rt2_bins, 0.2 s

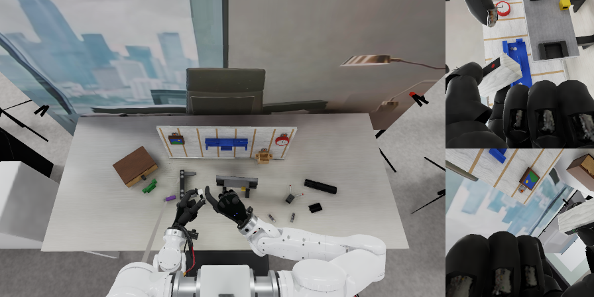R 323 29 256, 55 59 -59, -52 -31 -80, 67, tips -43 -105 199, -31 -192 202, -19 -118 105, -9 -115 98, 5 -116 88. L 325 87 226, 50 -81 32, 79 26 -56, 26, tips -19 136 200, -13 167 192, -13 122 113, 1 121 103, 13 122 90. Camera 22 -5 1233, 45 1 -89, -2 -100 -2

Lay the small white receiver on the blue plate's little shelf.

0 128 129 129 128 127 129 73 128 128 128 128 128 128 128 128 128 128 128 128 128 128 128 132 124 129 125 129 132 255 128 128 128 128 128 128 128 128 128 128 128 128 128 128 128
